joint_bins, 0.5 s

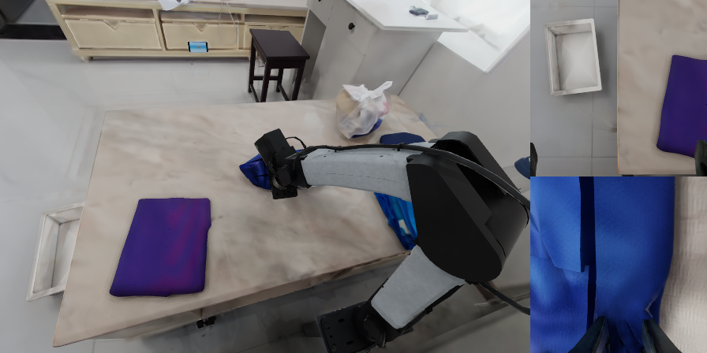R joints 22 105 60 -22 22 112, 389 -202 481, 48 -21 -85, -87 3 -49, 22. L joints 14 77 98 -84 7 11, 275 336 756, 48 0 -88, 2 -100 1, 98. Camera 55 -1 1011, 54 -24 -80, -25 -96 12

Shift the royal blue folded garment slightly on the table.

128 128 128 128 127 128 0 128 128 128 128 128 128 255
